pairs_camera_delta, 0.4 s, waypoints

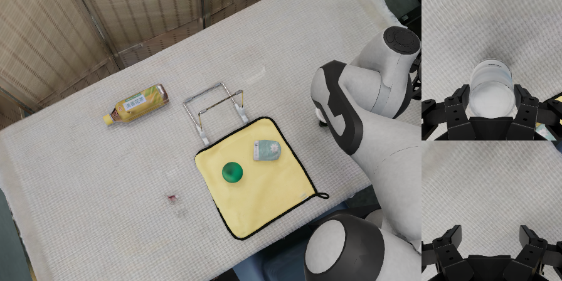R 548 -161 936, 0 26 97, -27 93 -25, 72. L 353 -104 946, -1 26 97, -11 96 -26, 55. Camera 1018, 0 -26 -97

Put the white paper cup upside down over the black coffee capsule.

R: position x=+0 y=+0 z=+0 grip=-1 | L: position x=-1 y=+16 z=+8 rotation rx=-0.5 ry=+0.4 rz=-0.6 grip=+1
